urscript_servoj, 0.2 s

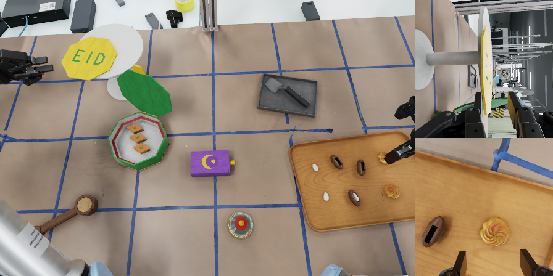R joints 54 -84 126 -133 -89 -58, 432 -521 63, 0 0 -100, 39 -92 0, 60. L joints -50 -140 -57 -148 27 79, 703 478 198, 23 -97 -11, -2 -12 99, 30. Camera 180 -19 796, 41 4 -91, -2 -100 -5
servoj([0.9419, -1.4639, 2.2010, -2.3234, -1.5562, -1.0193]) # right
rq_move(81) # right
servoj([-0.8777, -2.4471, -1.0012, -2.5841, 0.4713, 1.3867]) # left
rq_move(167) # left

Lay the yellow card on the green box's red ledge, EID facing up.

servoj([0.9387, -1.4676, 2.2040, -2.3271, -1.5598, -1.0189]) # right
rq_move(80) # right
servoj([-0.8823, -2.5316, -0.9579, -2.8036, 0.4202, 1.5752]) # left
rq_move(168) # left
